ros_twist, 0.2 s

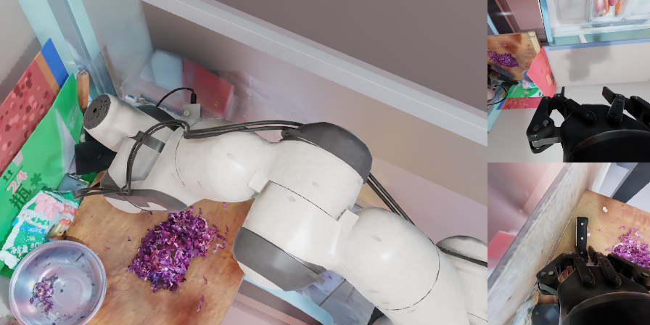R 527 -382 26, -41 -21 -89, -43 90 -2, 31. L 350 306 399, 50 2 -87, 2 100 3, 88. Camera 204 31 1250, 19 -37 -91, -89 -46 0

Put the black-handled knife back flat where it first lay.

right_twist: {linear: {x: -0.001, y: 0.000, z: -0.004}, angular: {x: 0.00, y: 0.01, z: 0.01}}
right_gripper: {position: 0.000}
left_twist: {linear: {x: 0.000, y: 0.000, z: 0.000}, angular: {x: 0.00, y: 0.00, z: 0.00}}
left_gripper: {position: 0.088}
